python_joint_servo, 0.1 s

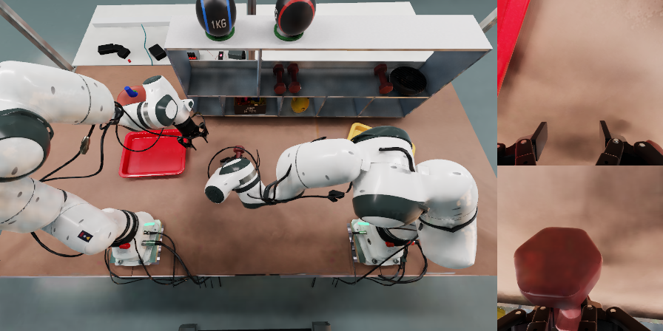R joints 73 42 2 -94 -58 121 -63, 317 77 76, 67 -16 -73, 9 99 -13, 27. L joints -28 8 0 -140 -30 140 -36, 375 259 100, -21 -27 -94, 54 -83 12, 63. Camera -46 20 935, 35 1 -94, 0 -100 -1
right.servo_j([1.276, 0.740, 0.027, -1.649, -1.011, 2.117, -1.099])
right.gripper.move(0.027)
left.servo_j([-0.494, 0.142, -0.008, -2.437, -0.523, 2.446, -0.624])
left.gripper.move(0.063)

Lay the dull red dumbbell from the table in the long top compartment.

right.servo_j([1.274, 0.736, 0.026, -1.652, -1.011, 2.118, -1.099])
right.gripper.move(0.000)
